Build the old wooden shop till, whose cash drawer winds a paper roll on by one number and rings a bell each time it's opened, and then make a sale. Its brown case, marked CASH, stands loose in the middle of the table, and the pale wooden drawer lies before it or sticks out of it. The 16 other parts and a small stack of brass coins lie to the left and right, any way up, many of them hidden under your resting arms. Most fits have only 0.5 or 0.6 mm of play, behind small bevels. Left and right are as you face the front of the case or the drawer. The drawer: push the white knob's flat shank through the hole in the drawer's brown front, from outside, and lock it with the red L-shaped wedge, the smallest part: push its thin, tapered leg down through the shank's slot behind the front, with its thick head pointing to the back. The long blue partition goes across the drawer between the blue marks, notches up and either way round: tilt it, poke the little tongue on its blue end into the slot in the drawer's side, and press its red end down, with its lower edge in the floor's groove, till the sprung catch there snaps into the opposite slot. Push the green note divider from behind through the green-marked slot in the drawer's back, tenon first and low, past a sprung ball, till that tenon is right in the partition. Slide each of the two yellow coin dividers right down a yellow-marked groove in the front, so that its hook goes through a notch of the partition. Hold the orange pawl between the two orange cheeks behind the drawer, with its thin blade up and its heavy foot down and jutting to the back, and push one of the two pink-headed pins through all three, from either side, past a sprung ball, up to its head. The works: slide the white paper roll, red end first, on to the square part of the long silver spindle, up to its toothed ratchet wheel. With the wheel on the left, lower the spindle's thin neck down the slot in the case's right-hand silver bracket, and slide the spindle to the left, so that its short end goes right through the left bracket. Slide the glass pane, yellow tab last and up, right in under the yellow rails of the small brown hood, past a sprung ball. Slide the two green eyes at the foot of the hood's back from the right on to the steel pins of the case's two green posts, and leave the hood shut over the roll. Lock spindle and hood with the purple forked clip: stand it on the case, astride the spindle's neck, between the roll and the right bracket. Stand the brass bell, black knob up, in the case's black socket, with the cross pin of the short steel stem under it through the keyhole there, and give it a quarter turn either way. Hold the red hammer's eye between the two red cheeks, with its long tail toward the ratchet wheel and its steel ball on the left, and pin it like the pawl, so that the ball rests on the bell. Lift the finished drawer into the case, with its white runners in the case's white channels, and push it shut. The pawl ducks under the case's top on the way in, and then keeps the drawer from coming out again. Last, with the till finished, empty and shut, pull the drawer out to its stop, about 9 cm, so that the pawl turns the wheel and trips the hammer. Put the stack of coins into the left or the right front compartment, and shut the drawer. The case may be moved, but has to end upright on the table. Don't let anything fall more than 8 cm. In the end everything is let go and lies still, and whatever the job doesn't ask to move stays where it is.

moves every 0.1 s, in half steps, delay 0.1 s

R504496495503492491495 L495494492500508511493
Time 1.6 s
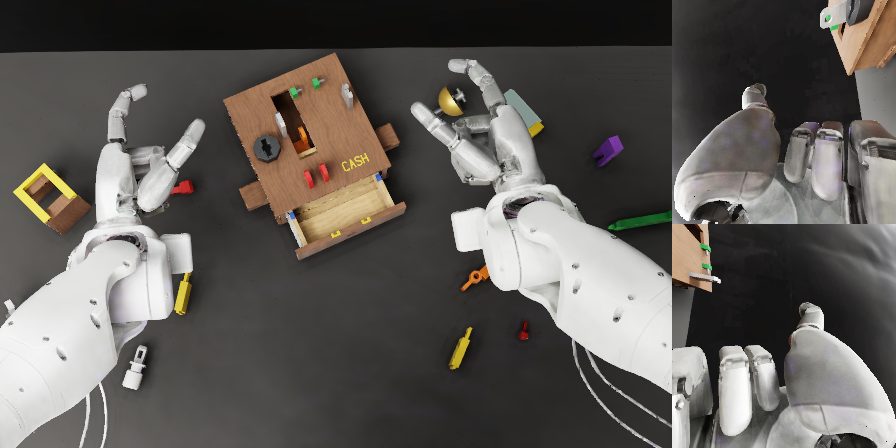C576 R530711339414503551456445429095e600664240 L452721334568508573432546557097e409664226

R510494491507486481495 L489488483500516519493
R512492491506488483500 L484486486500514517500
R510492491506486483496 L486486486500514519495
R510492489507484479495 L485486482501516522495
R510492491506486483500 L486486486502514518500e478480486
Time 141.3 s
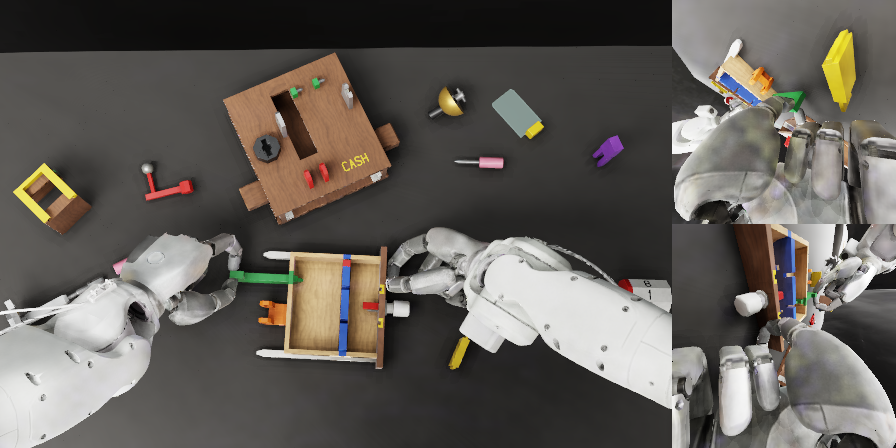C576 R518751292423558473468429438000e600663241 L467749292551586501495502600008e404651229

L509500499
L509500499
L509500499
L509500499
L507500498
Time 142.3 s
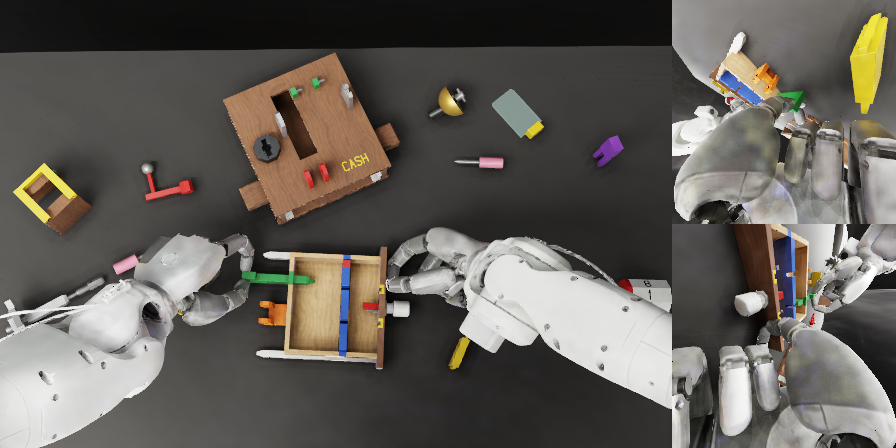C576 R518751292423558473468429438000e600663241 L471749292551586501495502600008e406652230

L509500499
L507500498
L507500498
L508500501
L509500499
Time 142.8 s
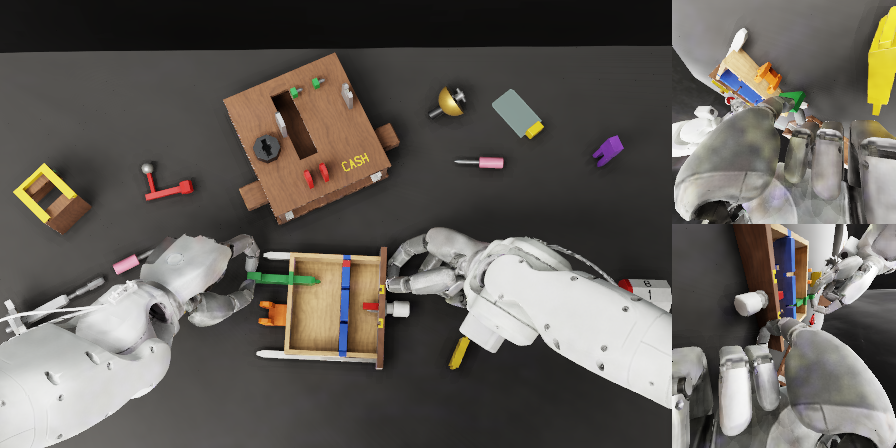C576 R518751292423558473468429438000e600663241 L473749292551586501495502600008e406652230

L509500499
L508500501
L509500499
L507500498
L507500498
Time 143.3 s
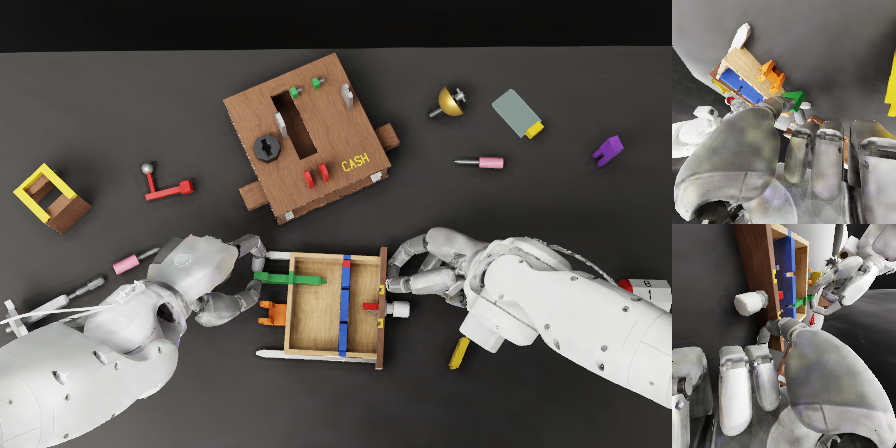C576 R518751292423558473468429438000e600663241 L475749292551586501495502600008e407652231

L509500499
L509500499
L509500499
L508500501
L508500501
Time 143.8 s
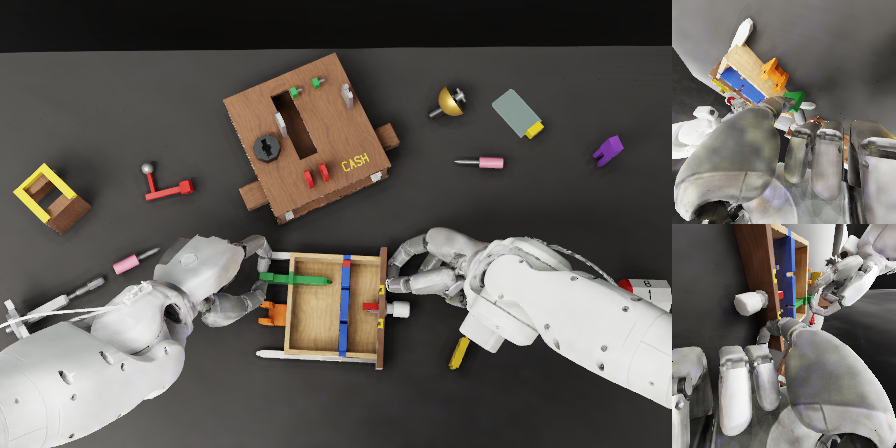C576 R518751292423558473468429438000e600663241 L476749292551586501495502600008e408652231

L507500498
L507500498
L509500499
L509500499
L509500499
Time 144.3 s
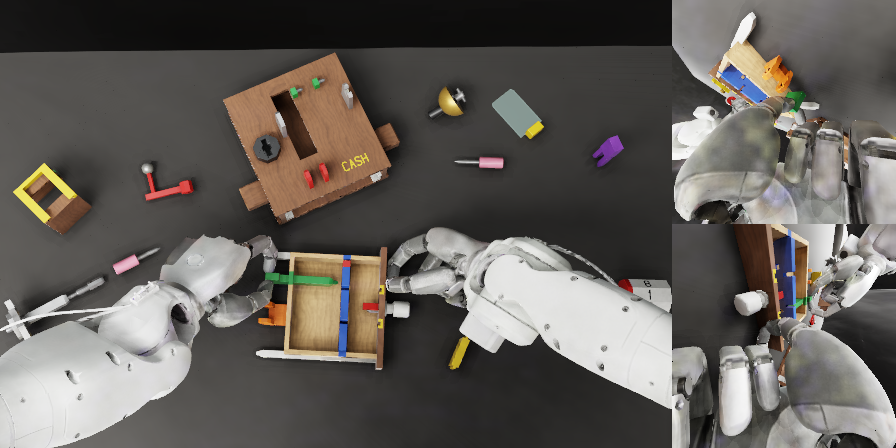C576 R518751292423558473468429438000e600663241 L479749292551586501495502600008e409653232

L509500499
L509500499
L507500498
L507500498
L508500501
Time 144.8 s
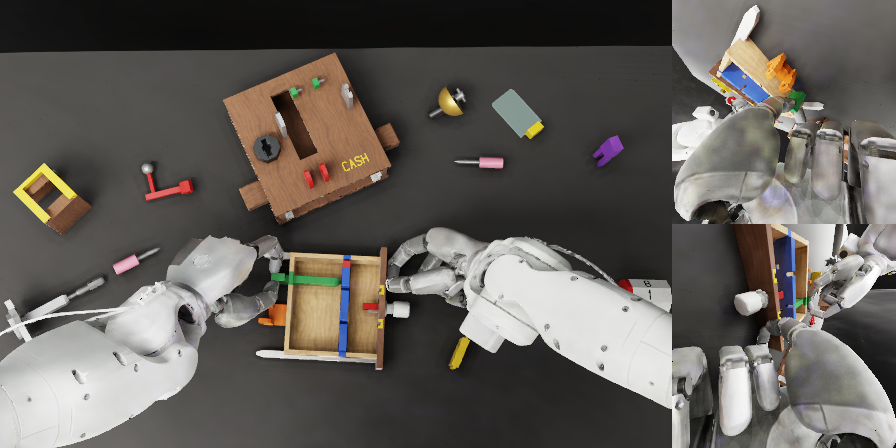C576 R518751292423558473468429438000e600663241 L480749292551586501495502600008e410653233

L509500499
L509500499
L506500500
L500500500
hold
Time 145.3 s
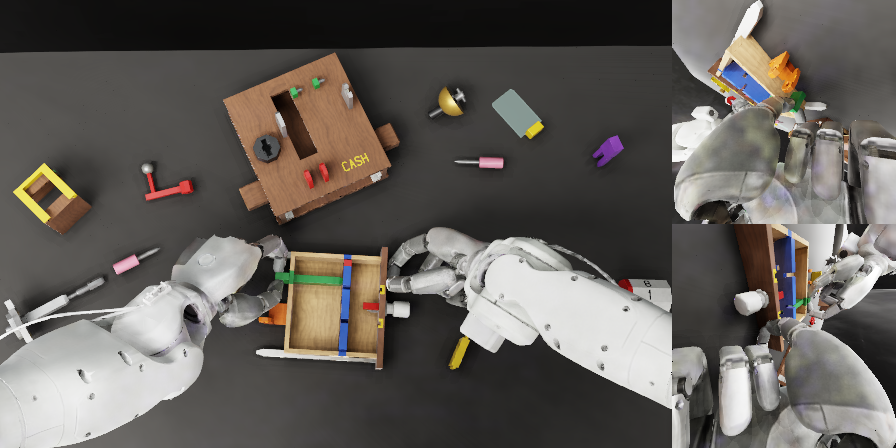C576 R518751292423558473468429438000e600662241 L481749292551586501495502600008e410653233

hold
hold
L502500501500500500514
L502500501500500500514
L500500500500500500508
hold
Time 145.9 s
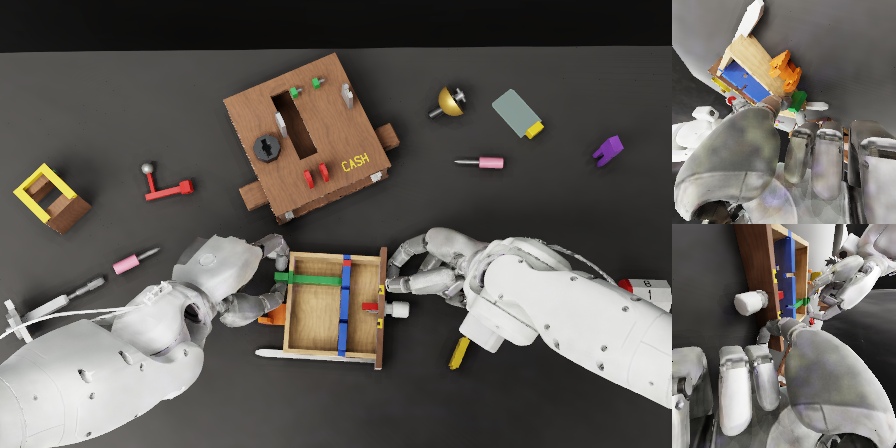C576 R518751292423558473468429438000e601662241 L482749292551586501495502600016e410653233

hold
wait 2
R508494503 L498496499
R513490505 L496492501
R515490505 L493490502
R513490505 L494490500
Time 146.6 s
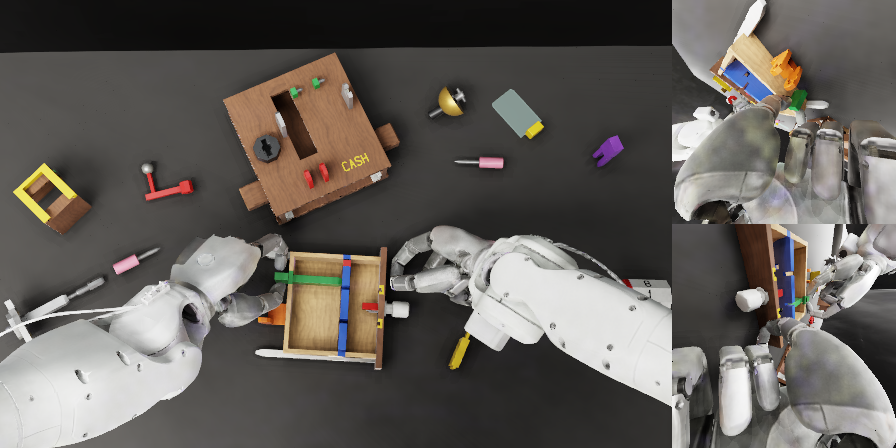C576 R520749293423558473468429438000e602661241 L481748292551586501495502600016e410652233

R512490507 L494492500
R512492507 L496494501
R511492504 L496494501
R509492503 L496494501
R508494503 L496494501
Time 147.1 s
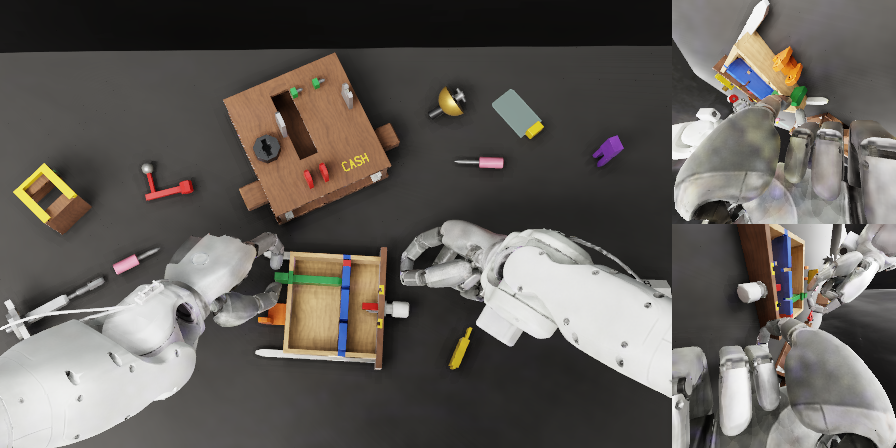C576 R523747294423558473468429438000e603660240 L480746292551586501495502600016e408651232

R506496502 L497496501
L497496501
L496494501
L496494501
L496494501
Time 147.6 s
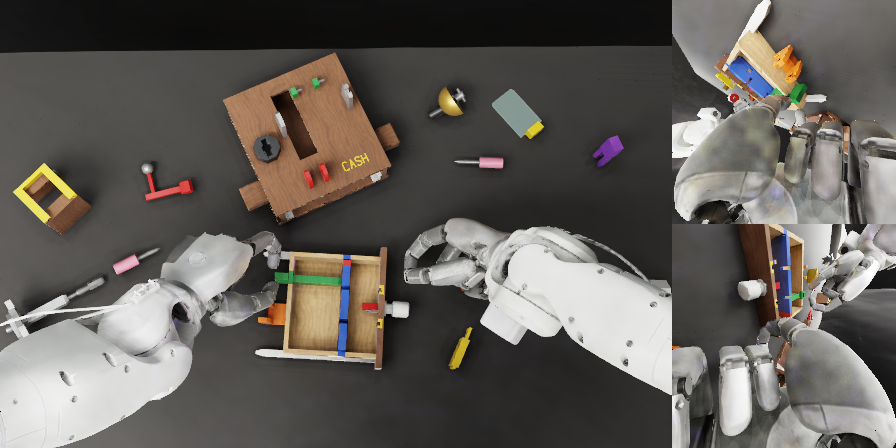C576 R523746294423558473468429438000e604659240 L479745292551586501495502600016e407650232

L496494501
L496494501
L496494501
L496494501
L496494501
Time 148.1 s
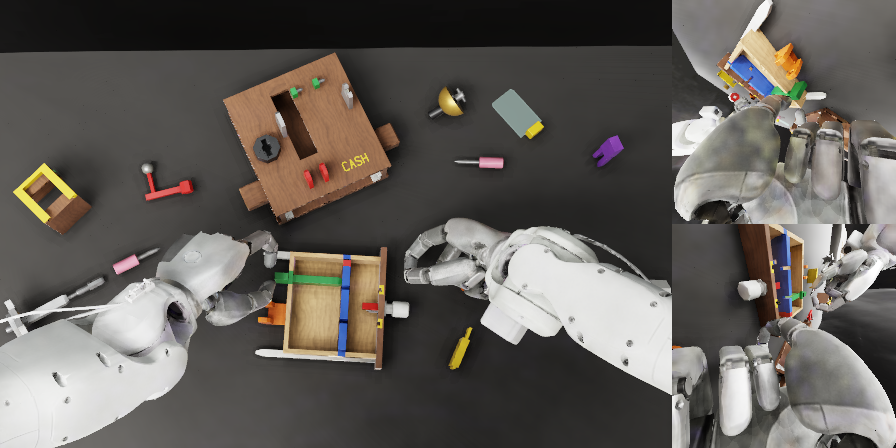C576 R523746294423558473468429438000e604659240 L478743292551586501495502600016e406649231

L496494501
L496494501
L496494501
L497496501
hold
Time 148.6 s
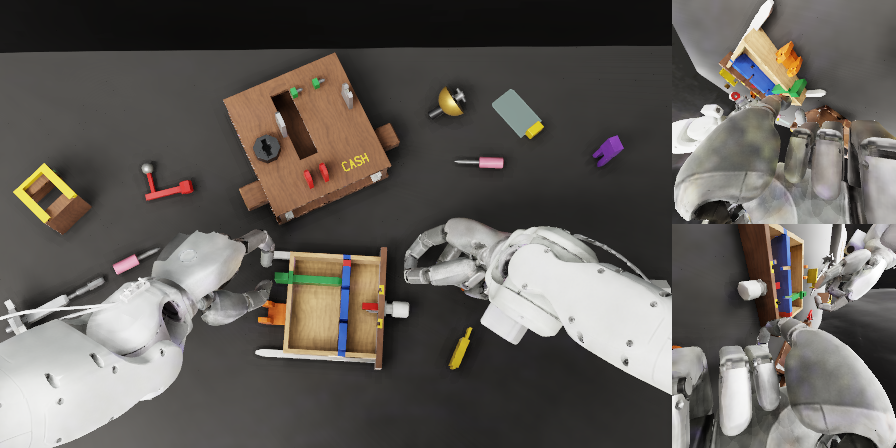C576 R523746294423558473468429438000e605658239 L477742292551586501495502600016e405647231

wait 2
R525484496507496492500 L500470500
R547468494512490485500 L500440500
R540476500509492488500 L497460503
R519486500505496493500 L497490503
R511492498503498497500
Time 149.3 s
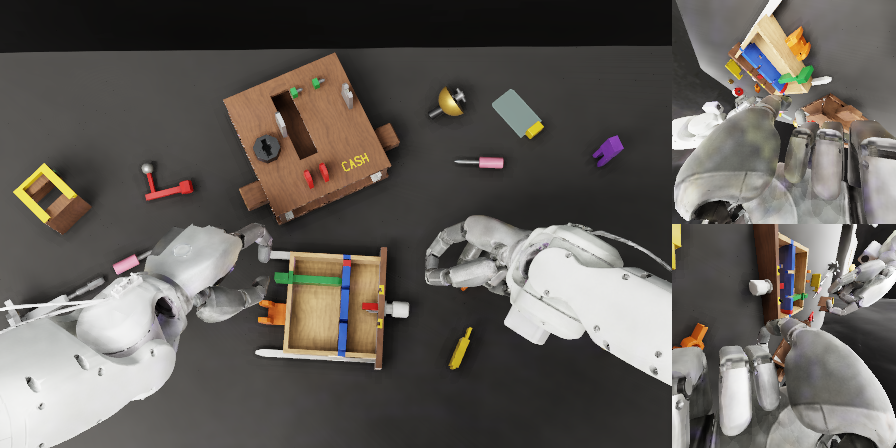C576 R530741293429565472466435432000e609654238 L477734292551586501495502600016e402643229

R513494500503498497500
R511494500503498497500
R509494499503498497500
R509496499
R508496501503498497500
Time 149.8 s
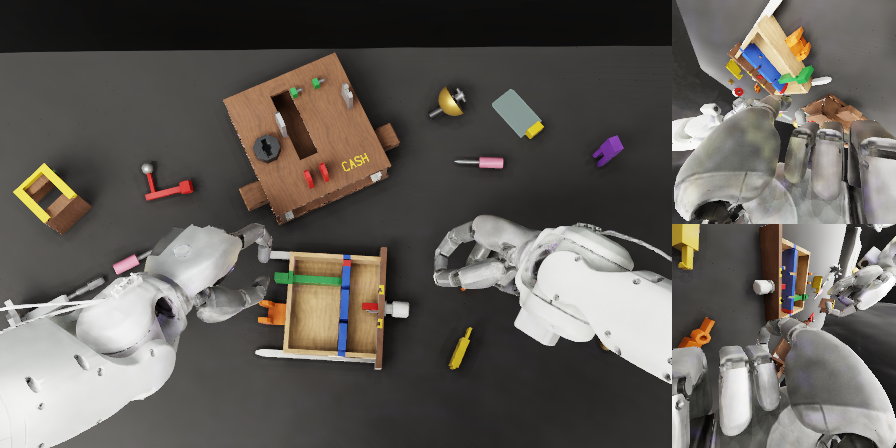C576 R533739293431568473466437430000e611652237 L477734292551586501495502600016e402643229

R508496501e502486505
R507496498e502486505
R506494502503498499500
R506496500
R504496499501498498500
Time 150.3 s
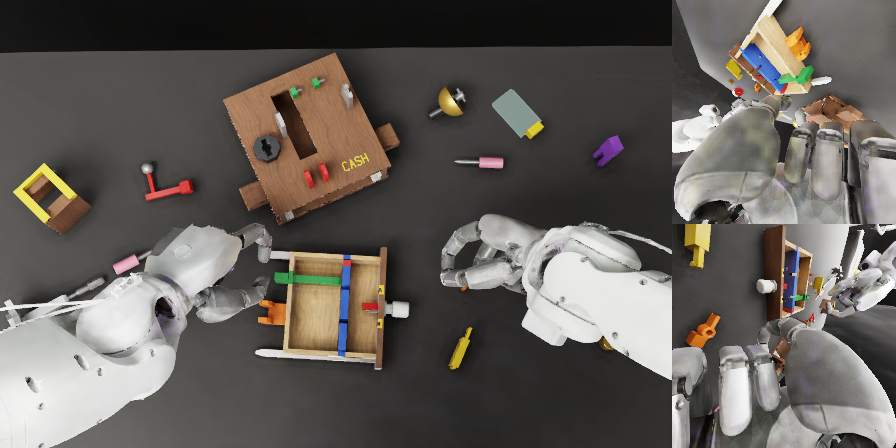C576 R535738293433569473466439429000e612650237 L477734292551586501495502600016e402643229

R504496499501498496500
R506496500
R506496500503498499500
R507498498
R507498498503498499500
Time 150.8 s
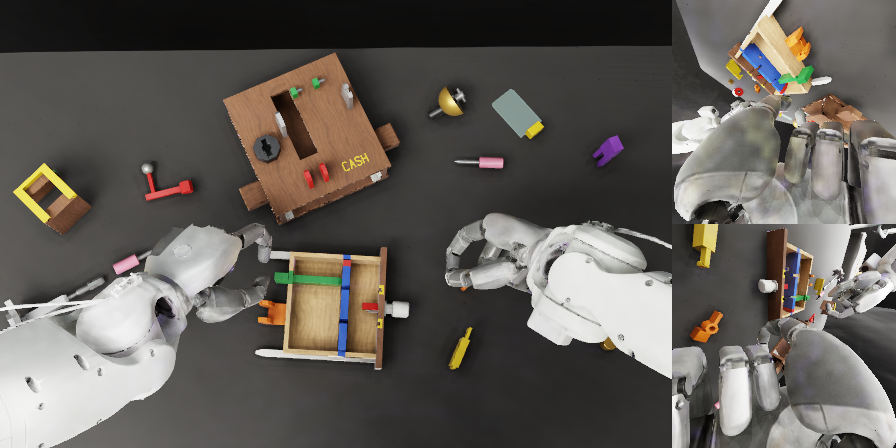C576 R536737293435571473466440427000e613649236 L477734292551586501495502600016e402643229

R504498499
hold
Re498492506
Re498492506
R497498501
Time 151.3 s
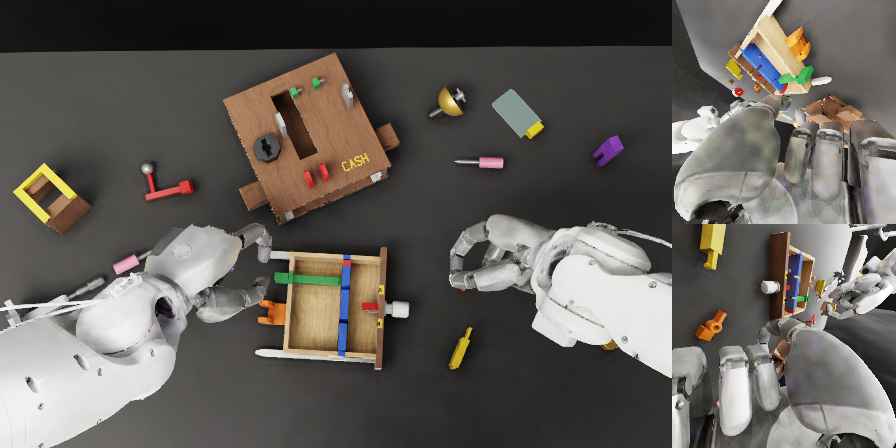C576 R537737292435571473466441427000e613647236 L477734292551586501495502600016e402643229

hold
hold
hold
hold
L508504503499500502500e508502507
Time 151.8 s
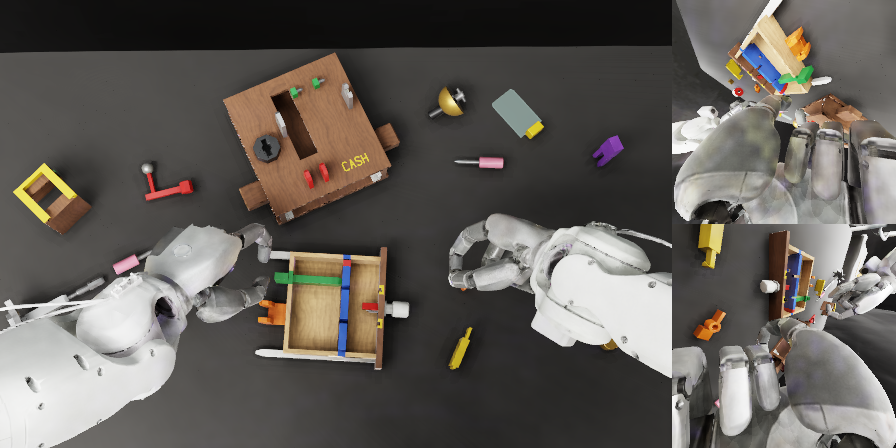C576 R537737292435571473466441426000e613647236 L477734292551586501495502600016e405643231

L528514510497500508500e529502525
L556524516497502514500e555504547
L578526520498504518500e579504558
L591526520496502522500e593502559
L594520517498502523500e600500553
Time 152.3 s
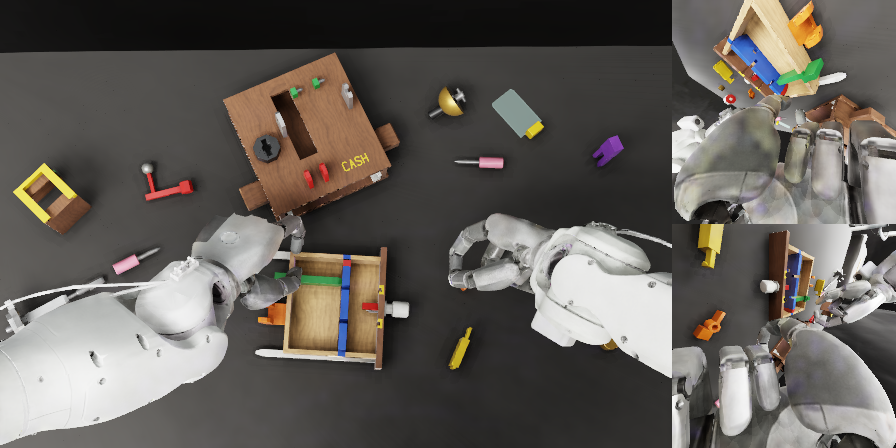C576 R537737292435571473466441426000e613647236 L490739296540591499495504600016e415644239

L588512508501504520500e595498543
L575506504503504516500e579498528
L546504502503502510500e550500516
L517502500e519500505
hold
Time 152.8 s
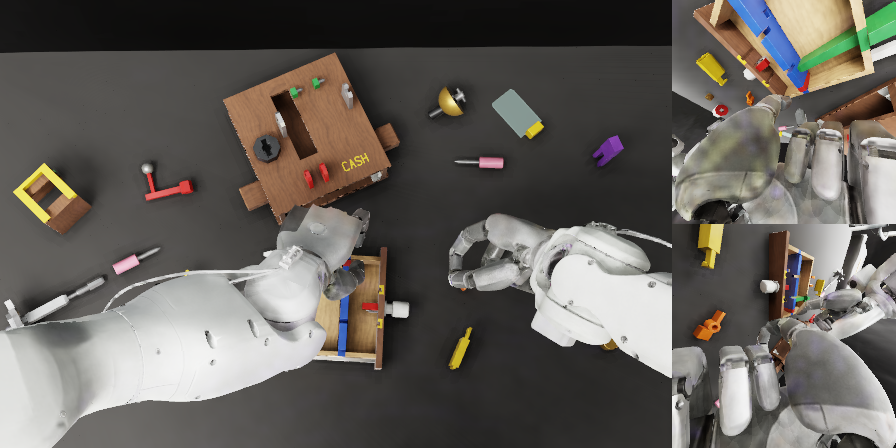C576 R537737292435571473466441427000e613647236 L507742298527596499496502600016e435644248

hold
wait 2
L502508501
L504514499
L506516496
L505514498
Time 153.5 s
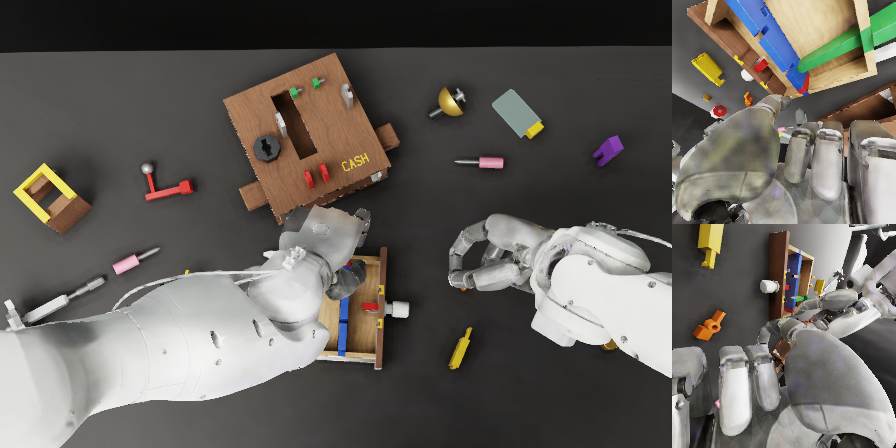C576 R537737292435571473466441427000e613647236 L507744299527596499496502600016e436645248

L504508499e516496504
L504508499e515494505
L506508500
L503510497
L503510497
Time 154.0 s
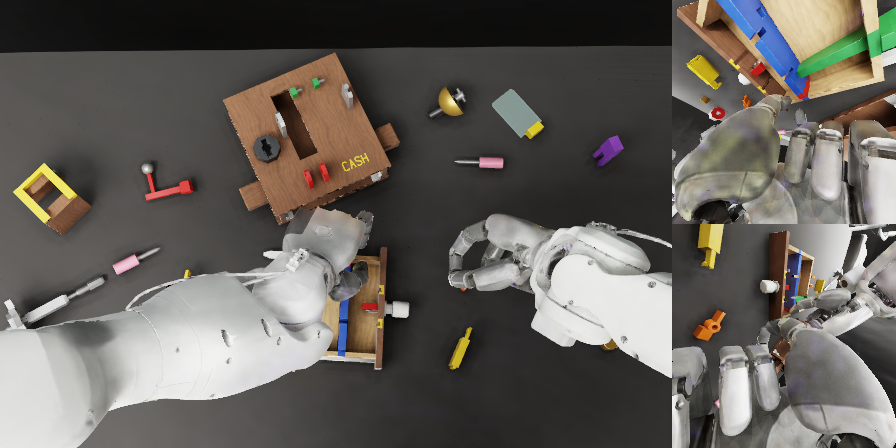C576 R537737292435571473466441427000e613647236 L508746299527596499496502600017e439645248

L503508499
L503506499
L504506499
L505508498
L503508497
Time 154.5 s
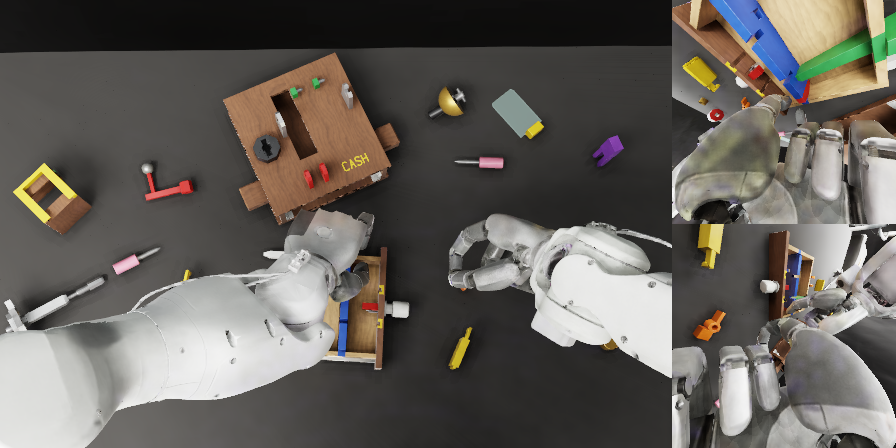C576 R537737292435571473466441427000e613647236 L509748299527596499496502600017e440647248

L503508499
L504508499e512498502
L505508498e512498502
L504502499
L501502498500500500482
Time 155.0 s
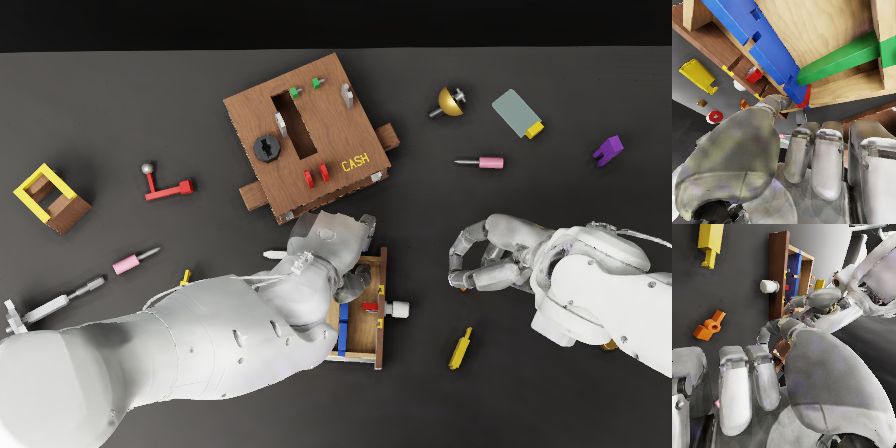C576 R537737292435571473466441427000e613647236 L509750298527596499496502600017e442648248

L501502498500500500482
hold
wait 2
L500496500
L500492500
L500494500
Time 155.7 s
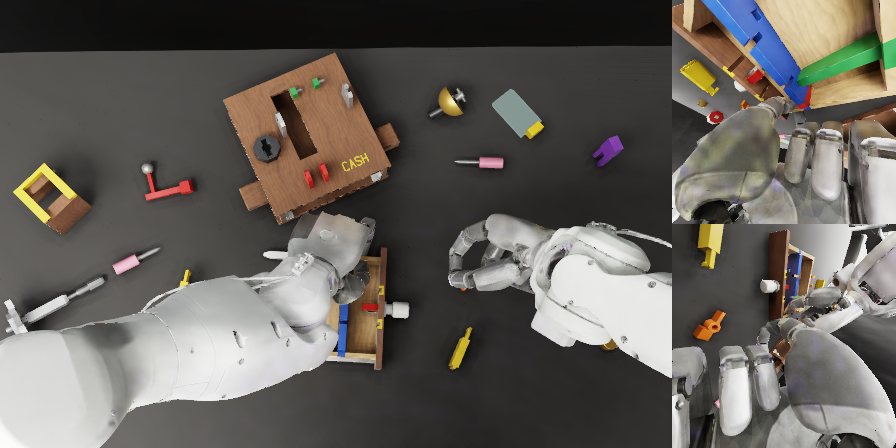C576 R537737292435571473466441427000e613647236 L509750298527596499496502600004e442647248

hold
hold
hold
L502498494500514500499
L505500487500526500499
L506500483500530500499
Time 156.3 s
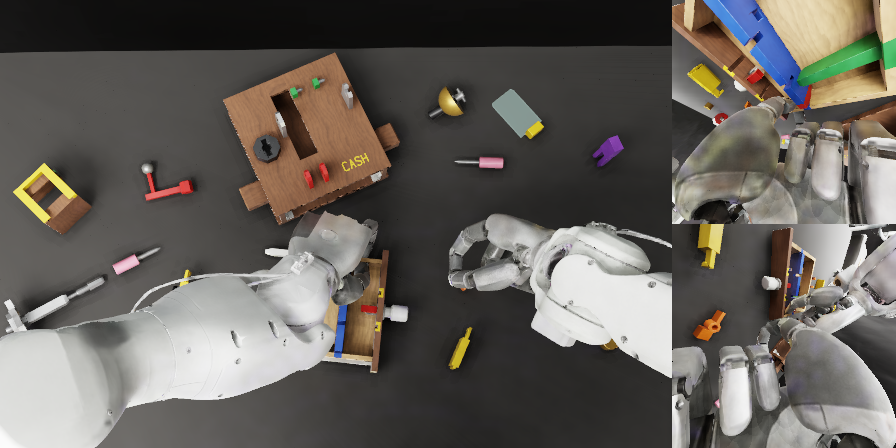C576 R537737292435571473466441427000e613647236 L510749297527596497503502600004e441646249

L506498483500530500499
L504498484500528500499
L504500484500526500499
L503500492500516500499
L503500492500516500499e491508497
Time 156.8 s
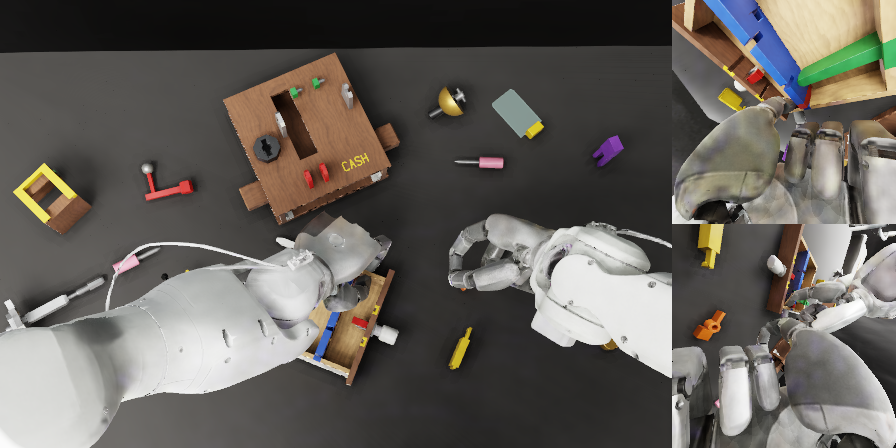C576 R537737292435571473466441427000e613647236 L512749293525596490528502596004e441645249

L504500489502522501499e491508497
L502502488500518500499
L504500489500516500499
L503500491500516500499
L503500492500514500499
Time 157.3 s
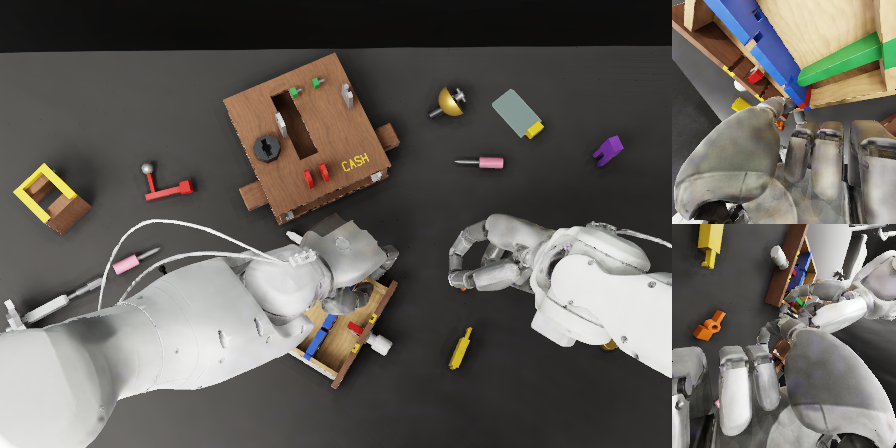C576 R537737292435571473466441427000e613647236 L513749290523596487544502590004e440646249

L503500492500514500499
L502500494500510500499
L501500496500508500499e491508497
L502500494500510500499e491510497
L501502492500510500499
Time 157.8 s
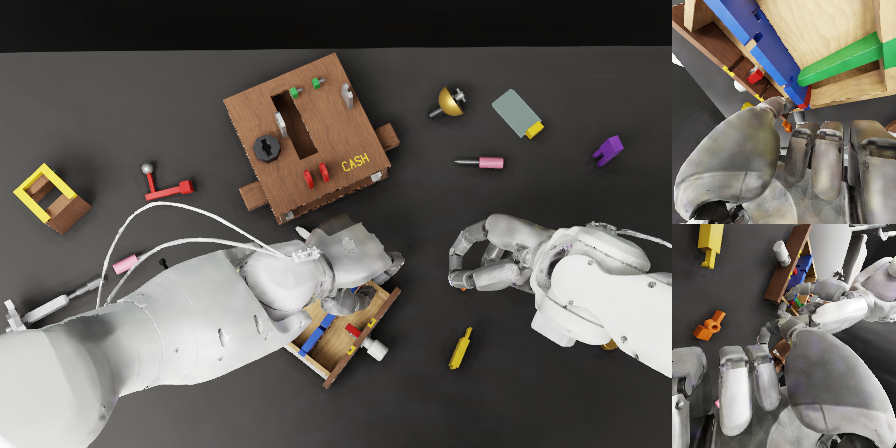C576 R537737292435571473466441427000e613647236 L514749289522596484553502585004e440646248

L503500492500512500499
L503500492500512500499
L502500494500508500499
L501502496500508500499
L501502496500510500499
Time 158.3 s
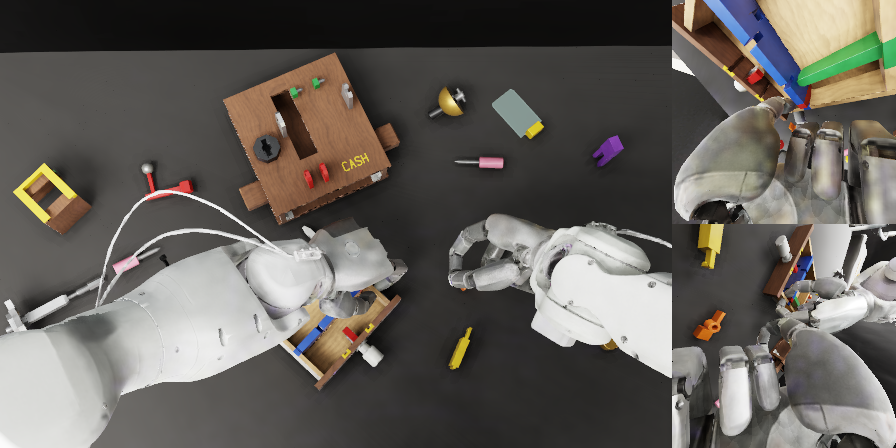C576 R537737292435571473466441427000e613647236 L514749287521596482561502580004e440647248

L503504492500510500499e495512496
L501504492500510500499e493512495
L498504495
hold
hold
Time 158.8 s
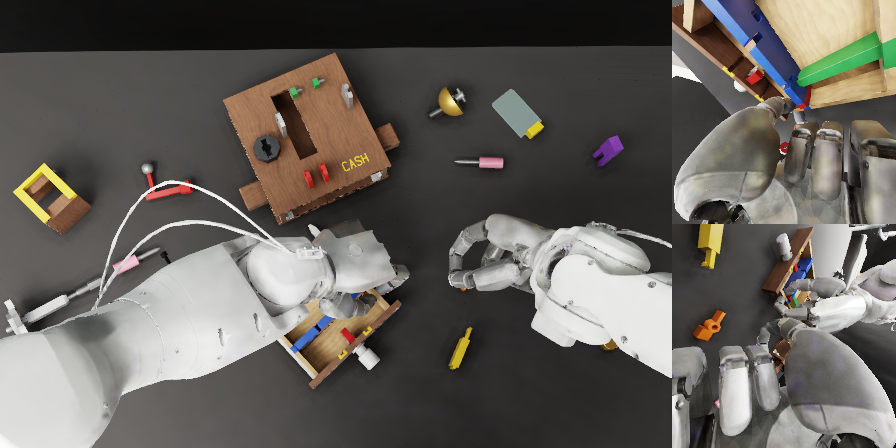C576 R537737292435571473466441427000e613647236 L514750286519596481566502575004e440648248

hold
hold
L501500498500500500517
L500500500500500500517
L500500500500500500509
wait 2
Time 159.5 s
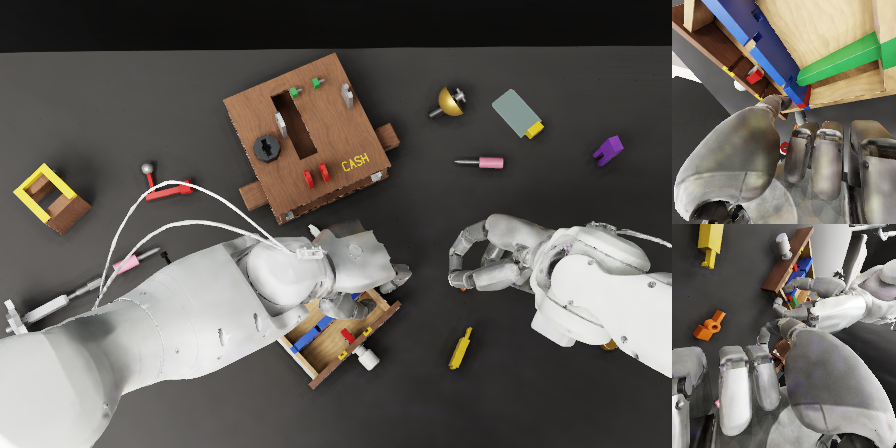C576 R537737292435571473466441427000e613647236 L514750286519596481566502575015e440647248

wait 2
L494474504
L490448511
L491428514502500501505
L494416506502500501505
L495450509
L497488508
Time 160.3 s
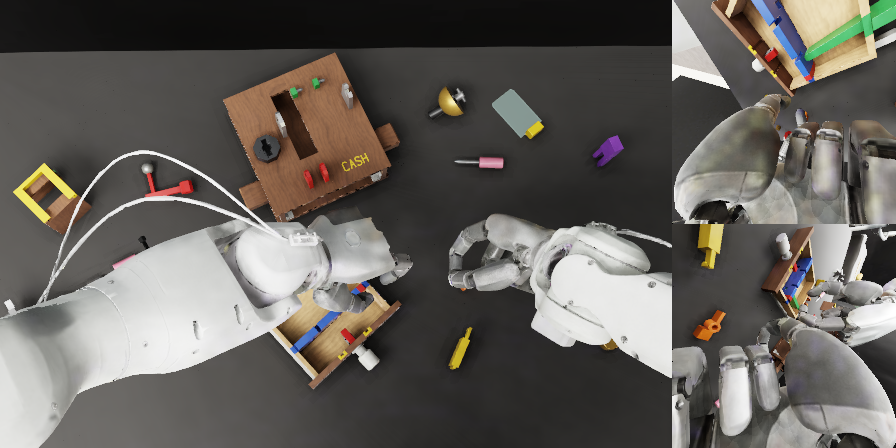C576 R537737292435571473466441427000e613647236 L513734287519596482567501575019e434637249

hold
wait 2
L494500504502502501500e498500499
L475502516511508500500e492498497
L451506531524518498500e482496496
L428508536532528501500e475494493
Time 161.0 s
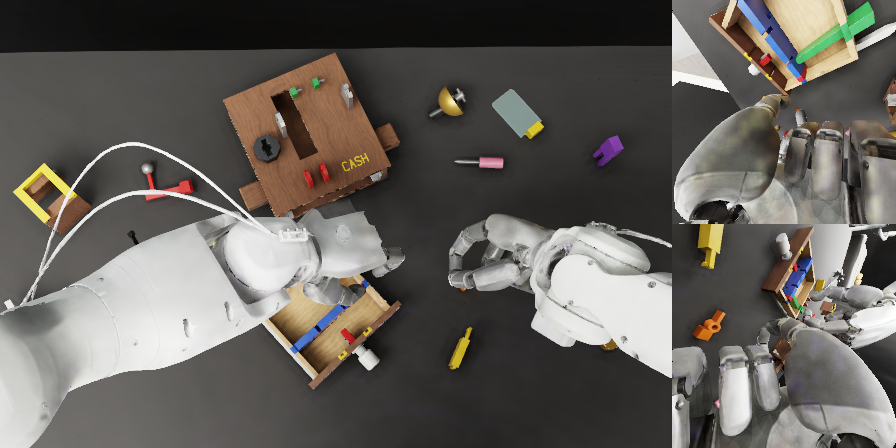C576 R537737292435571473466441427000e613647236 L509735290518597487570496571019e432636248

L408508531533536503500e469492491
L391510520532544505500e464492487
L378514503529552508500e462492486
L368518484523556513500e463490485
L365518473518556515500e465490485
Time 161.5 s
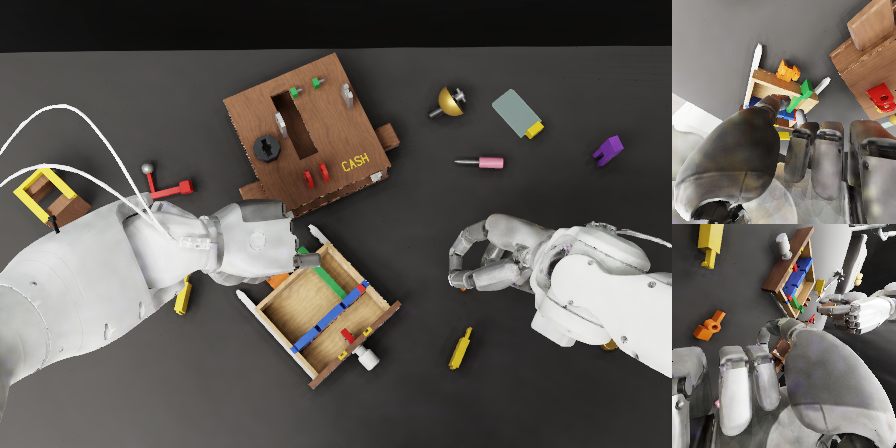C576 R537737292435571473466441427000e613647236 L481738294513599509593485532019e424634245

L369516463511552517500e469492485
L382514462505546515500e473492486
L409508469502534511500e481496489
L446504478499520508500e488496493
L479500493499506504500e496498499
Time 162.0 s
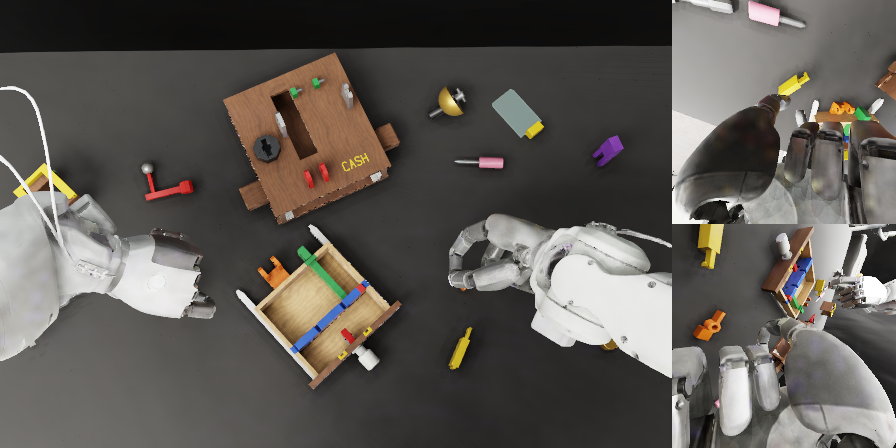C576 R537737292435571473466441427000e613647236 L452742284505599513599496491019e417633242

L496500499
hold
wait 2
L501512503
L501524504
L504520501
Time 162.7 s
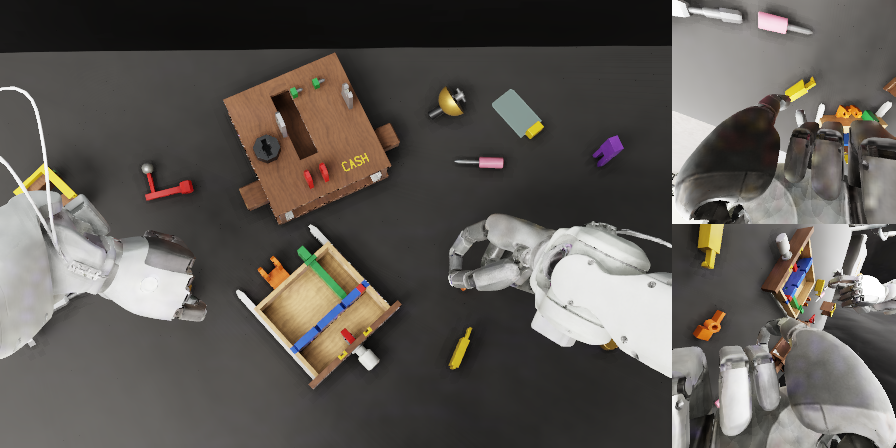C576 R537737292435571473466441427000e613647236 L450743284504599512599497490019e417634242

L504518501
L503522503
L504524501
L504524501
L502514501501500498480e515510505
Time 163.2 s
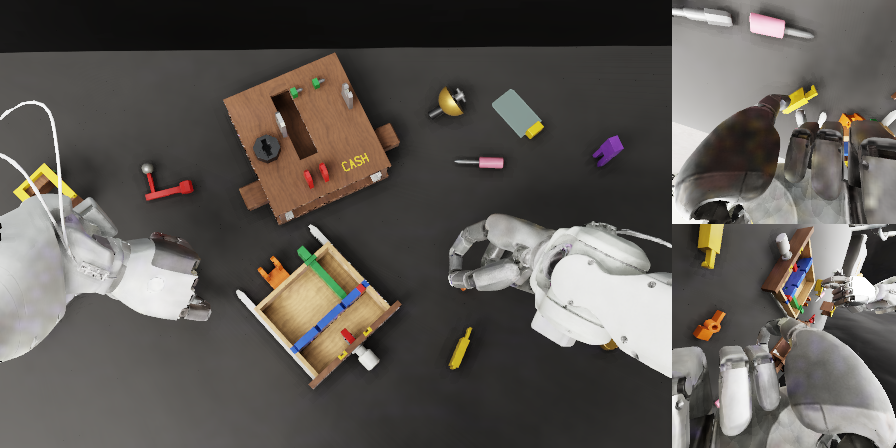C576 R537737292435571473466441427000e613647236 L451750285504599512599497489019e420639243

L502504501501502498480e511500506
hold
hold
hold
L501470498
L501440498
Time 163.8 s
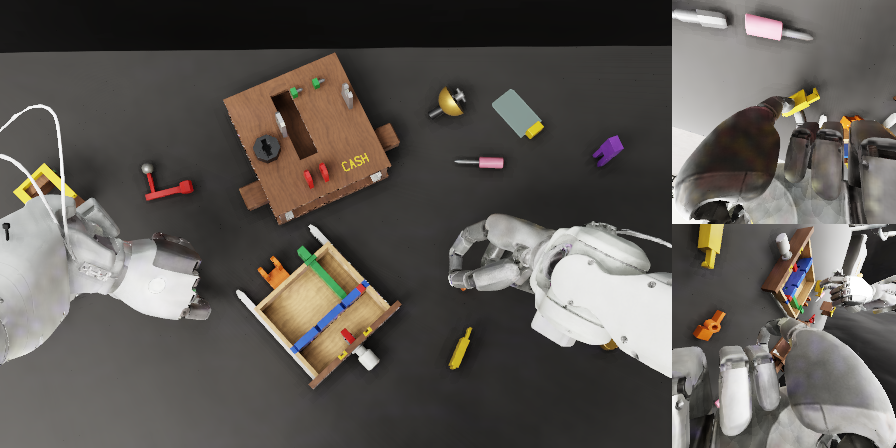C576 R537737292435571473466441427000e613647236 L451749285505599512599497489007e421639243

L496418505
L496408505
L496446505
L499488504
hold
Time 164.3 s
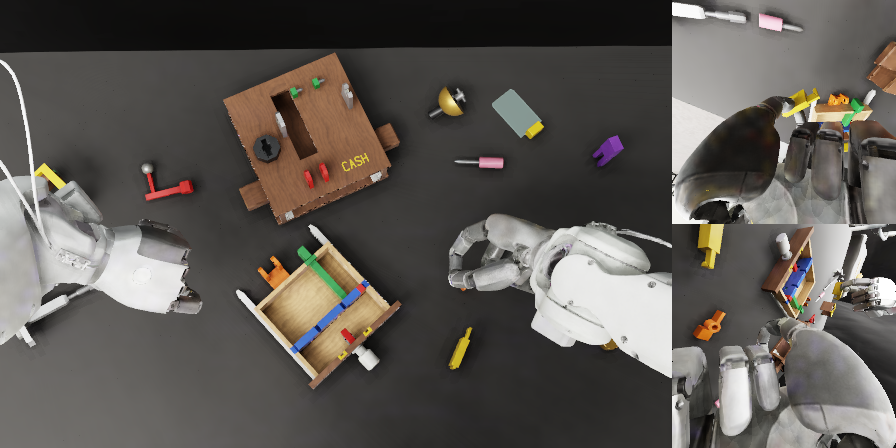C576 R537737292435571473466441427000e613647236 L451733285505599513599496489007e417625242

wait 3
L509500503500496500496e504500501
L539500510499486496496e509500505
L577500515500476489496e517502511
L604500518500468487496e525502513
L620500520500460487496e531502515
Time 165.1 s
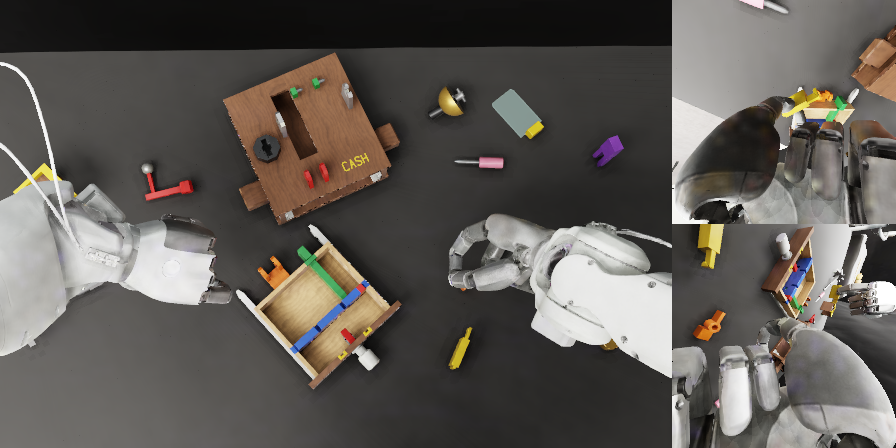C576 R537737292435571473466441427000e613647236 L463733288508599513600491503007e420625243

L626502516500454489496e536502517
L623504506496450494496e541502517
L612508496494452498496e543504517
L596512481494454504496e545506516
L579516469492458510496e544504514
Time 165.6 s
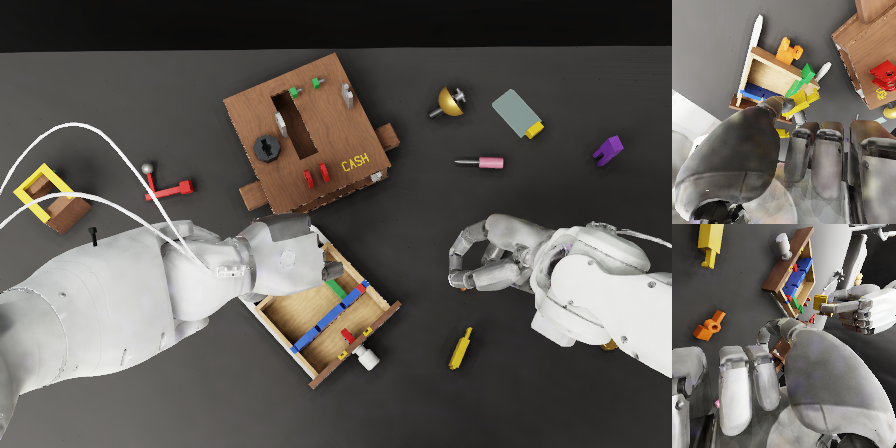C576 R537737292435571473466441427000e613647236 L494734290507599515587487547007e430626247

L561516460493466514496e543506511
L544514454495472515496e537504509
L531512456495478515496e530504506
L519508464495486513496e522504504
L510504478499494508496e514502503
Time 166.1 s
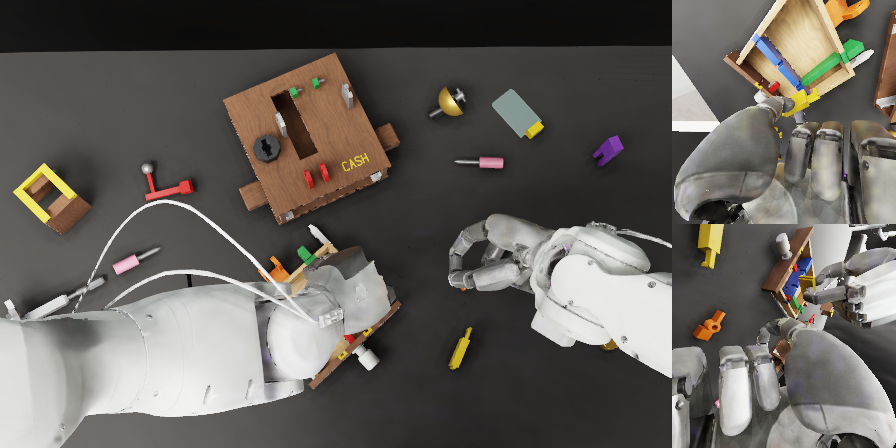C576 R537737292435571473466441427000e613647236 L507738280490599509571501571007e439627250

L503502491e506500502
hold
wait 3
L500502500
L500506500501498498496
L502508501
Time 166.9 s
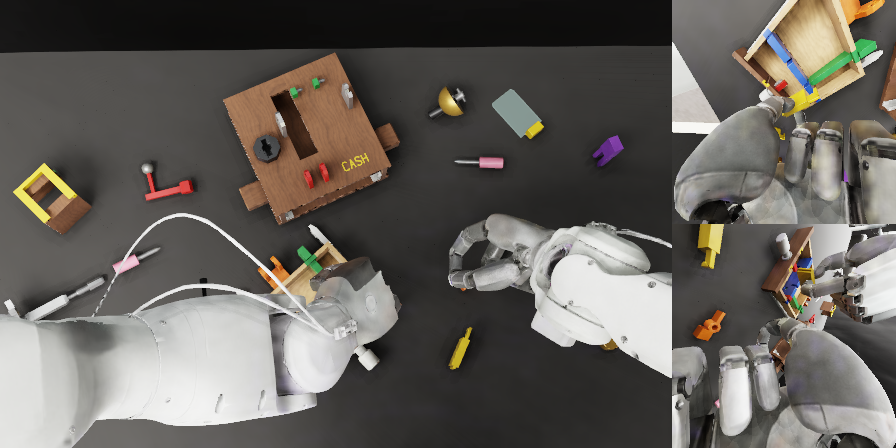C576 R537737292435571473466441427000e613647236 L508738278488599509570502572007e441628250

L500508500
L500504500e482520498
L502506501e478524496
L497508501500498500496
L500504500
